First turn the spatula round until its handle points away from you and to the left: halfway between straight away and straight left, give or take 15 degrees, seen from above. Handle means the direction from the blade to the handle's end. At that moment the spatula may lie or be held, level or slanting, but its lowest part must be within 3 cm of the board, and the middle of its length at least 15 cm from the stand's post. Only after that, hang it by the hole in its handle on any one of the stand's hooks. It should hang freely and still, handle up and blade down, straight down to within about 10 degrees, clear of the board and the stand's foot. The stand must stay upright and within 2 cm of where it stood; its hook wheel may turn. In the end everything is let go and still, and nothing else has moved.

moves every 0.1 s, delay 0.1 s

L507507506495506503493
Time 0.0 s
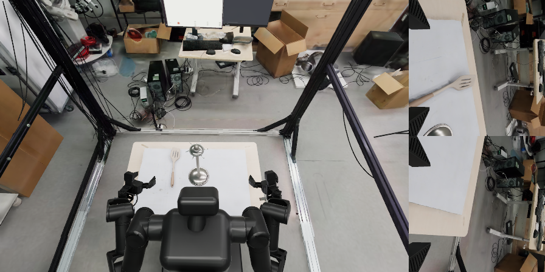C555 R586805393483559579597498523108e575792268 L415810395524558578596498472108e410792269

L514514512490512506493
L517514515489515508486
L517514514490515508489
L516514514491516508486
L516514513491516508490
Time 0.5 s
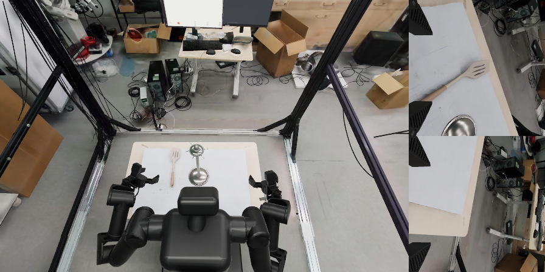C555 R586805393483559579597498523108e575792268 L421816400530572563589503454096e395788282

L514513511492516508487
L514511511493516508490
L513511511494517509487
L513510510495517509491
L512510509495517509487
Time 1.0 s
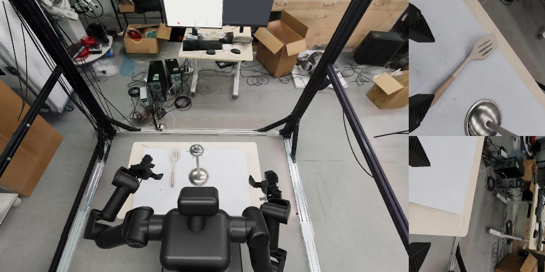C555 R586805393483559579597498523108e575792268 L429823405534585541569508428077e379775305

L512509509496518509491
L510508509497518508487
L510509508496518508491
L509509509497518508487
L510507509498518508491
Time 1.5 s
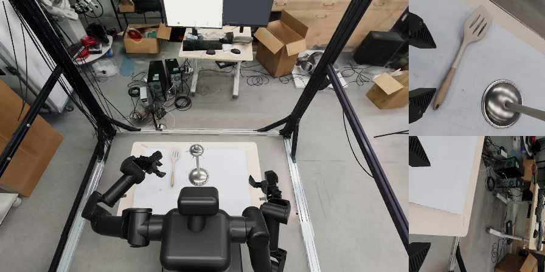C555 R586805393483559579597498523108e575792268 L434828409531591526543511410062e376766320

L509507507498518508488
L510507507498518507491
L509507507499518507490
L508507507499518507493
L508506507499518506500
